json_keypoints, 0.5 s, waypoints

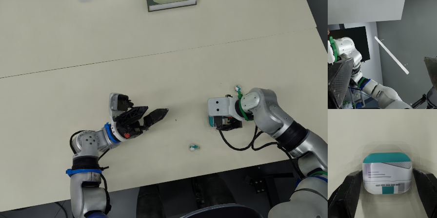R 276 -136 13, 7 42 -91, 98 -18 -1, 57. L 292 41 183, 14 -84 52, -9 51 86, 81. Camera 132 39 763, 26 -3 -96, -21 -98 -2
{"right": {"points": [268.6, -186.4, 121.3, 238.7, -129.3, 13.1, 314.1, -143.1, 12.1]}, "left": {"points": [275.1, 141.9, 120.7, 287.4, 66.4, 225.9, 296.5, 15.0, 139.8]}}

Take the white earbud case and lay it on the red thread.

{"right": {"points": [266.2, -199.9, 155.0, 226.7, -141.2, 46.7, 321.4, -158.6, 45.6]}, "left": {"points": [275.1, 142.0, 120.8, 287.4, 66.5, 226.2, 296.5, 14.9, 139.5]}}
